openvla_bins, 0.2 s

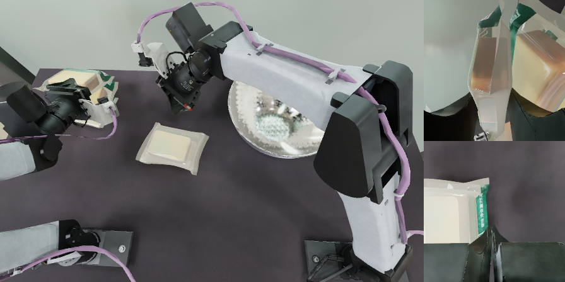R -99 -83 537, -68 30 67, 25 -76 60, 0. L -367 -146 550, 11 -71 70, -1 70 71, 32. Camera 555, -3 -39 -92

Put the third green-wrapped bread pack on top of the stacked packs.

128 128 128 128 128 128 0 128 128 128 129 128 129 87
